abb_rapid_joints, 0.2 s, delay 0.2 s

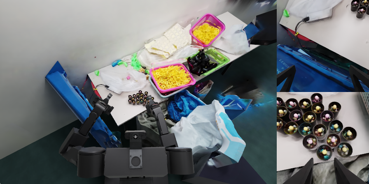R joints -15 5 13 -84 -9 8 57, 502 -114 49, 61 23 -76, 35 -94 0, 37. L joints 22 -34 -26 111 22 -4 -82, 448 231 191, 58 1 -81, -49 -80 -36, 99. Camera -117 -4 1301, 52 -1 -86, -2 -100 1
T_ROB_R: MoveAbsJ [-14.9,4.6,12.6,-83.9,-8.5,8.2,57.3], vmax, fine, tool0;
T_ROB_R: g_MoveTo 36.9;
T_ROB_L: MoveAbsJ [22.4,-34.5,-26.4,111.2,22.4,-3.9,-82.5], vmax, fine, tool0;
T_ROB_L: g_MoveTo 98.7;

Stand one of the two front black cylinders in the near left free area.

T_ROB_R: MoveAbsJ [-16.9,4.0,13.2,-77.1,-7.7,8.3,53.0], vmax, fine, tool0;
T_ROB_R: g_MoveTo 37.1;
T_ROB_L: MoveAbsJ [22.6,-34.3,-26.5,111.4,22.4,-3.8,-82.9], vmax, fine, tool0;
